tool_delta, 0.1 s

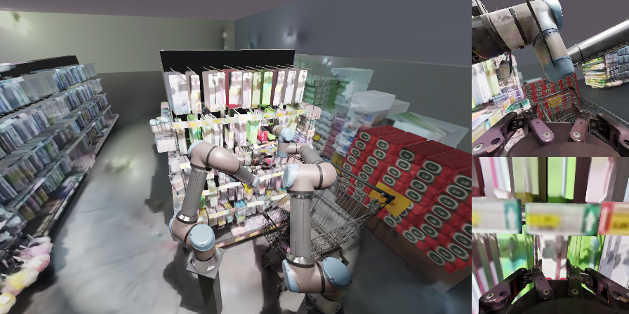R 228 543 1288, -32 22 92, 94 -1 33, 55. L 265 694 1039, 98 10 15, 12 22 -97, 80. Camera 1823, 0 54 84, 100 0 0

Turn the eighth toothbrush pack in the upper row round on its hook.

R499500503500500500465 L500500500500500500499
